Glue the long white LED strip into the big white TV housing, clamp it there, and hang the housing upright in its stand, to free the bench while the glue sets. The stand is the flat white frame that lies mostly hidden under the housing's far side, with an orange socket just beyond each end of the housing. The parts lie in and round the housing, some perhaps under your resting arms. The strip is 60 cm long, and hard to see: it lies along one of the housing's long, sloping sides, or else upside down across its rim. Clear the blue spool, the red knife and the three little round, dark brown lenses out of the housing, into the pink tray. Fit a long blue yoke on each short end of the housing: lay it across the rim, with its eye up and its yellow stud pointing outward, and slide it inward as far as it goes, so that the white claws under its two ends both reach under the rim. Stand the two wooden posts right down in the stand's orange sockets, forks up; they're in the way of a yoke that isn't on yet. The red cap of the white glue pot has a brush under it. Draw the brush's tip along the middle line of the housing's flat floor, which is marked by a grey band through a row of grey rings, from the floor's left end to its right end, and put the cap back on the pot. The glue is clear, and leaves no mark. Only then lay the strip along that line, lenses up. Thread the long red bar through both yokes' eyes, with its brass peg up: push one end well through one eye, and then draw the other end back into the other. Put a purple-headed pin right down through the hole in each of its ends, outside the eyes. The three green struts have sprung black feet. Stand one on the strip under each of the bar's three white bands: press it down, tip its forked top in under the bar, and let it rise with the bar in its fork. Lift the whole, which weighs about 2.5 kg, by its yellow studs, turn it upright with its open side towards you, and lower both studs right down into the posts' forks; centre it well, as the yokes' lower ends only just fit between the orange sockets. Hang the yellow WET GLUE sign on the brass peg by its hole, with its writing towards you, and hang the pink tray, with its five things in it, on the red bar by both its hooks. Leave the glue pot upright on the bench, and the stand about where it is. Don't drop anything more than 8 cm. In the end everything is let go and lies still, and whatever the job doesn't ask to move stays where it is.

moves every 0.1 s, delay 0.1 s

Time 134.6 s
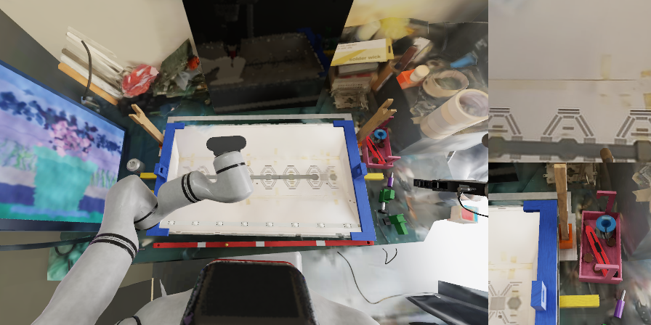C570 R608629280501594534600500497053e617579209 L486670295491597520600510499032e442601265

L540500498e529485508
L500500500500500500500
L500500500500500500500
L484502503499495504500
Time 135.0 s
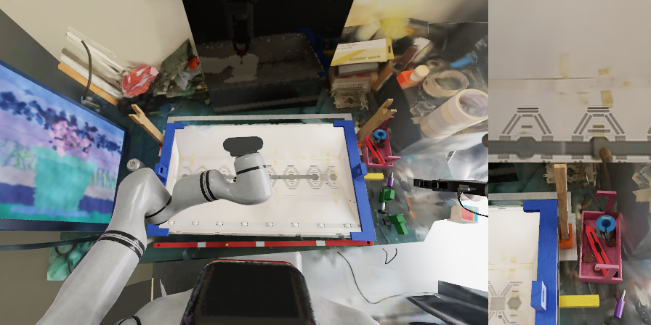C570 R608629280501594534600500497053e617579209 L488670295489597520599511501033e448599267

L502500500
hold
Le501505497
Le501505497
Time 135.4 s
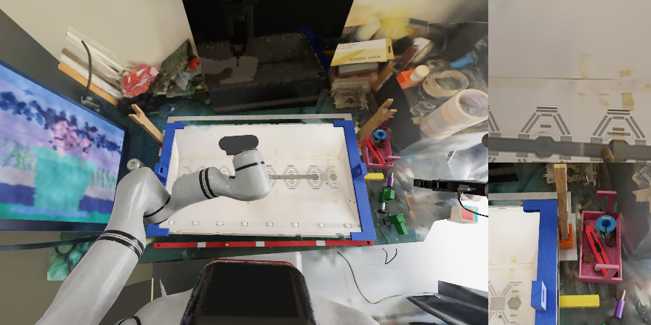C570 R608629280501594534600500497053e617579209 L489670295489597520599511501032e448599267

hold
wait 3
L500499500
L500498500
L507499500501502498500
